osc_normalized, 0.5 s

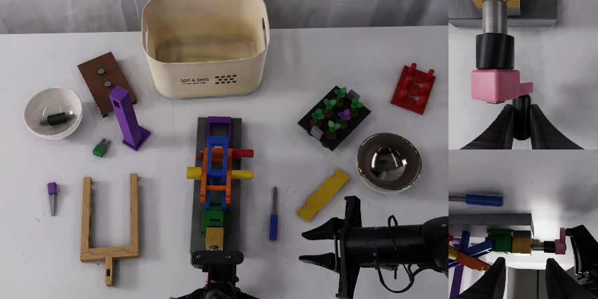R 249 -156 102, 19 76 -62, -98 21 -4, 33. L 186 -6 31, 35 -3 -94, -7 -100 1, 13. Camera -3 -4 968, 45 -1 -89, -3 -100 0

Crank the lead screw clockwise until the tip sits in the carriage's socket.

[0.000, 0.000, 0.000, 0.000, 0.000, 0.000, 0.34, 0.015, 0.088, -0.011, 0.005, 0.000, 0.001, 1.00]
